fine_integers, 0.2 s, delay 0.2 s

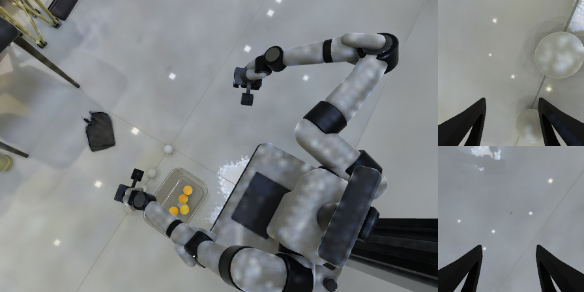R 369 -367 239, 15 -1 -99, 89 45 12, 53. L 572 239 54, 32 8 -94, -92 -22 -33, 52. Camera 193 118 1239, 13 -21 -97, -86 -51 0
36855,-36720,23857,15828,25578,980,5267,57167,23900,5384,-22437,17764,-2994,5224

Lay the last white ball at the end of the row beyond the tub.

36846,-36726,23851,15824,25577,975,5344,57360,24617,11310,-22518,17664,-2977,5270
